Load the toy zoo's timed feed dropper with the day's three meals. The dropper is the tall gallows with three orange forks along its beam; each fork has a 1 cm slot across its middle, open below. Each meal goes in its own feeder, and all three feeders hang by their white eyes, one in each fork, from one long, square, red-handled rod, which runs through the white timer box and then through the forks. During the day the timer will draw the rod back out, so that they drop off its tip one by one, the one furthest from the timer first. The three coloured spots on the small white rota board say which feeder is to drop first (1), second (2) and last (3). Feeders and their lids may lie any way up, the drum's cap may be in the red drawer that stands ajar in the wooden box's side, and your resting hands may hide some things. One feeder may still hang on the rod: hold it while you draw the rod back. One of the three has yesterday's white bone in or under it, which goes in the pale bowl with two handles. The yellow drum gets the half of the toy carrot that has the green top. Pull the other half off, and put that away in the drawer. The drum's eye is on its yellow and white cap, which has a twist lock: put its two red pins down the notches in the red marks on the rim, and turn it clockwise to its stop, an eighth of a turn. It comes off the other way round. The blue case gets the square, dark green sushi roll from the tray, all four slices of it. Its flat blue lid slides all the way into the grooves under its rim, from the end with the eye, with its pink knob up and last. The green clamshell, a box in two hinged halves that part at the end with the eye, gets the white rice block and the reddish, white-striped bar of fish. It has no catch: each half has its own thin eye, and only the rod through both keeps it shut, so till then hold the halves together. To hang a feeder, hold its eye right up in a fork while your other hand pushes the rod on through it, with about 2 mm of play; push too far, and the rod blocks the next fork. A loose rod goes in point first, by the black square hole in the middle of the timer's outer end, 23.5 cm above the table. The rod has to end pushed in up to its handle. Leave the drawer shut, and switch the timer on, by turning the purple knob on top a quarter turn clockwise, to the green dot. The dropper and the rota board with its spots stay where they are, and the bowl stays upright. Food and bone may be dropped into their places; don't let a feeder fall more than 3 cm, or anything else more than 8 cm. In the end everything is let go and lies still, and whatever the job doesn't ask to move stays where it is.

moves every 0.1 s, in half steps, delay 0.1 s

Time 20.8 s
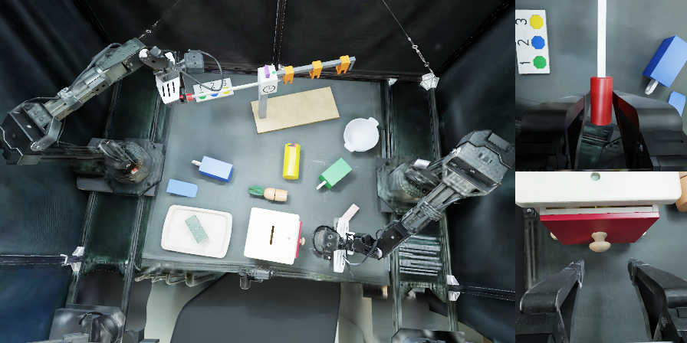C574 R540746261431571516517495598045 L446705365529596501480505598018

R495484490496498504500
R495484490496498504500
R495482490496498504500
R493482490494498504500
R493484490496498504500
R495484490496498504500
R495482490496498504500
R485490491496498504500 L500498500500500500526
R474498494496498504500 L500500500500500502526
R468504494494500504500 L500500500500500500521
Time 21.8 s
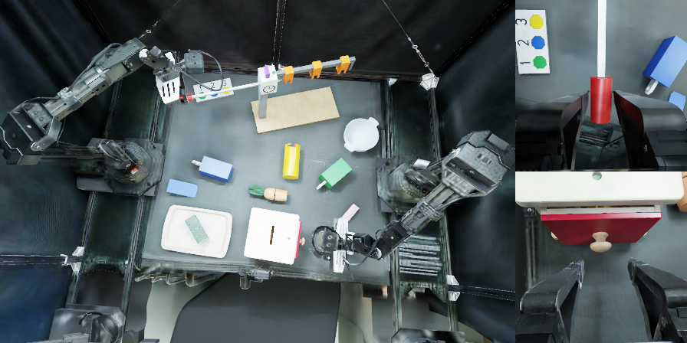C574 R539746261431571516517494598045 L446705365529596501480505598031

R463504492494500504500
R465504492494498504500
R463502490494498506500
R473494490494498506500 L494482498
R485488491496498504500 L490468499
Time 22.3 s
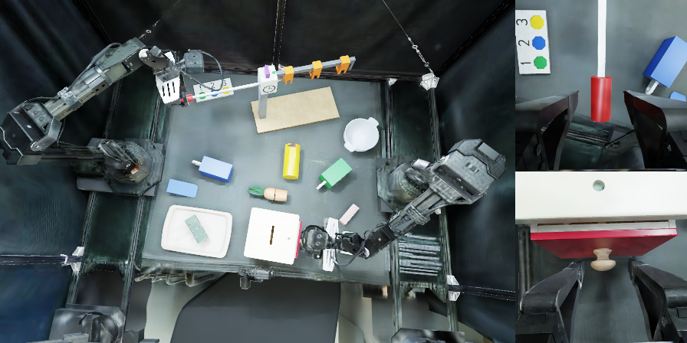C574 R533751262431571516517495598045 L446705365529596501480505598043

R491484489496498504500 L488464499
R493482488496498504500 L490474503
R493482488496498504500 L492478503
R493482490496498504500 L492478503
R493482488496498504500 L492480503
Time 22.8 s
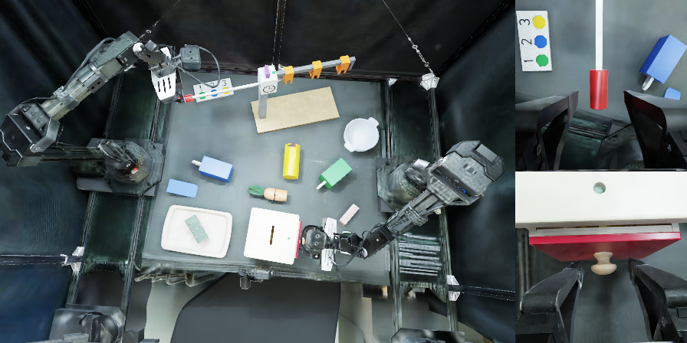C574 R533752262431571516517495598045 L445699364529596501480505598043

R493482488496498504500 L492480503
R493482488496498504500 L492480503
R493482490496498504500 L492480503
R493480490496498504500 L494482502
R495482490496498504500 L494488502
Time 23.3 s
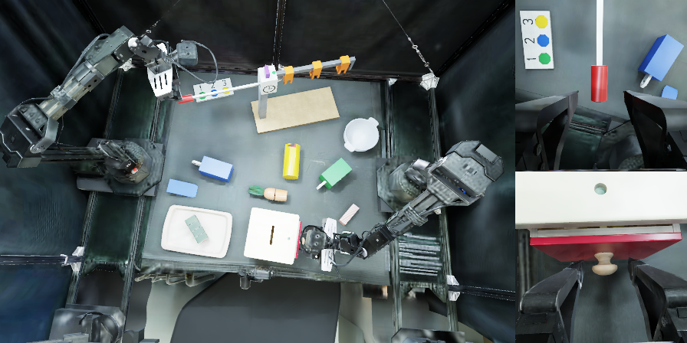C574 R532751262431571516517495598045 L444696364529596501480505598043

R495482490496498504500 L496494502
R494482492496498504500 L496496502
R494482492496498504500 L498496502
R494482492496498504500 L496498500
R495482490496498504500 L498498502
R495482490496498504500
R494482492496500504500
R494482492
R495484492
R496484494
R496484494
R496484494
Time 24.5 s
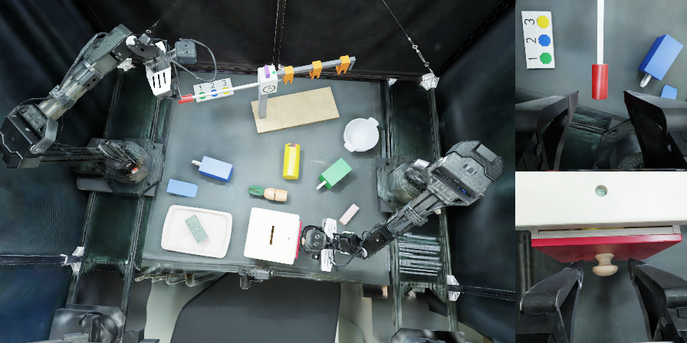C574 R532751262431571516517495598045 L443695365529596501480505598043

R495484492
R495484492
R496484494
R496484494
R496484494
R496486494
R496486494
R496488494
R498490496
R498490496
R498490496
R498490496
R498490496
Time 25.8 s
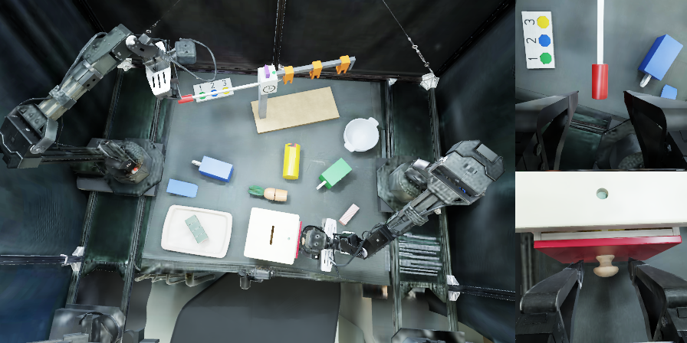C574 R532750262430570515517496598045 L443695365529596501480505598043

R498492496
R500496496
R500498498
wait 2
R502504498
R502510496
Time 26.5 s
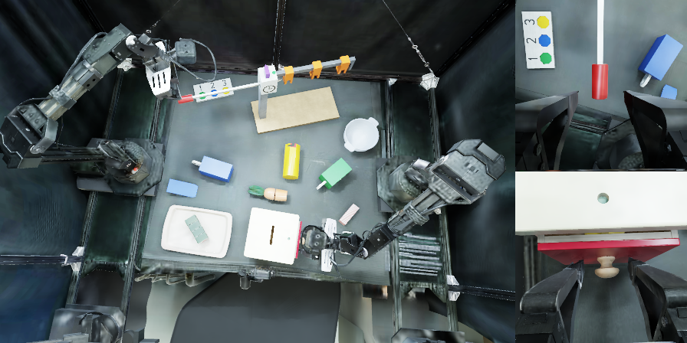C574 R532750261430570515517497598045 L443695365529596501480505598043

R502508496
R502510498
R504510500
R506512500
R504510500
R504510500
R504512500
R506510498
R506512498
R504512500
R504512500
R506512500
R506512500
R506516502
R508522501
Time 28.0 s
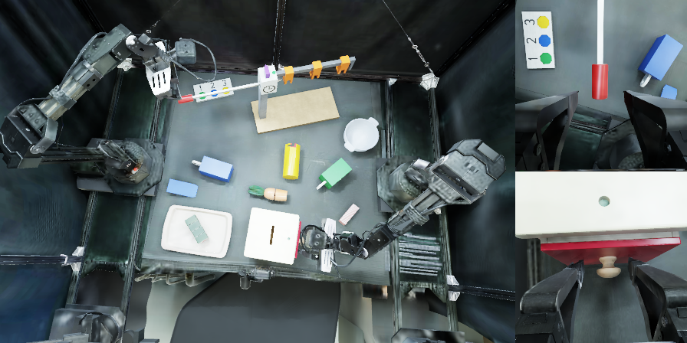C574 R531749261429569514518498598045 L443695365529596501480505598043

R510524503
R512524505
R512520503
R510516503
R510516503
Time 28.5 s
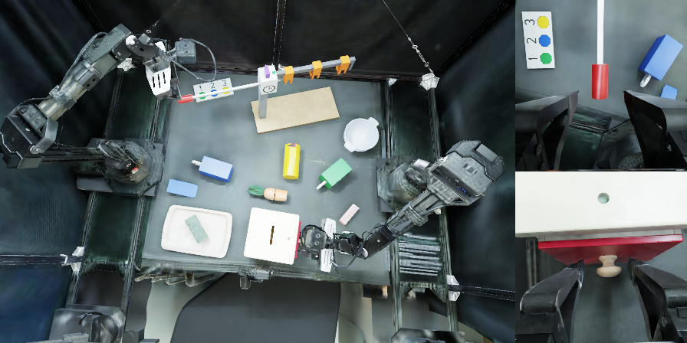C574 R531750261429569514518499598045 L443695365529596501480505598043

R510516503
R510516503
R510516503
R510516503
R508512501
R506508500
R502504498
hold
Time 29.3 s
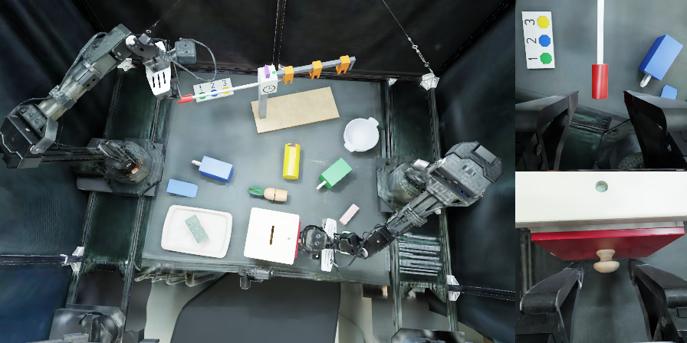C574 R532752261430570514517497598045 L443695365529596501480505598043

hold
R500500500500500500460
R500500500500500500460
R500498500500500500469
R500498498500500500475
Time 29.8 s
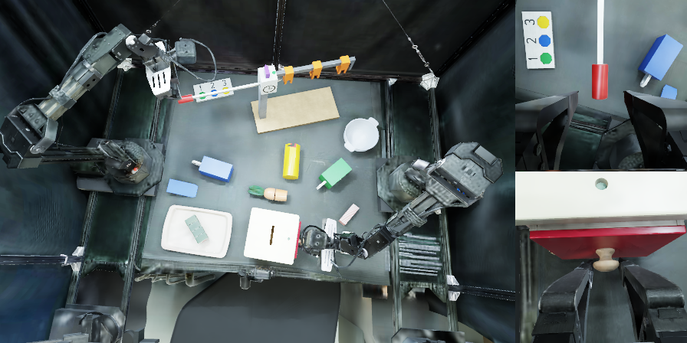C574 R532752261430570514517497598025 L443695365529596501480505598043

R500498500500500500475
R498498500500500500475
R518498497
R538498492
R554500491
R557498488
R540498491
